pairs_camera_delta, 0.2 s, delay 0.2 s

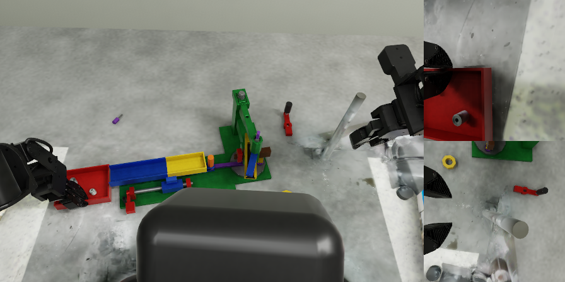R 346 1 766, -7 32 95, 98 -13 12, 35. L -338 158 875, 26 53 81, -17 -80 57, 4. Camera 833, 0 -59 -81

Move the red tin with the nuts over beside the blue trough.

R: position x=+0 y=+0 z=+0 grip=+1 | L: position x=+7 y=+4 z=+6 rotation rx=-0.2 ry=-0.1 rz=+0.0 grip=-4
